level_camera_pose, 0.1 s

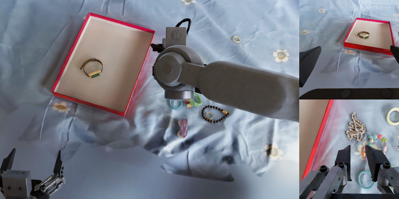R 52 908 551, -2 87 50, 100 2 0, 23. L -243 806 291, 4 26 96, 100 1 -5, 98. Camera 997, 0 89 46, 100 0 0
R513727388498587550600502500023 L439702323504526596600501495098

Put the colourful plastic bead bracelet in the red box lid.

R527728379507591542599499486023
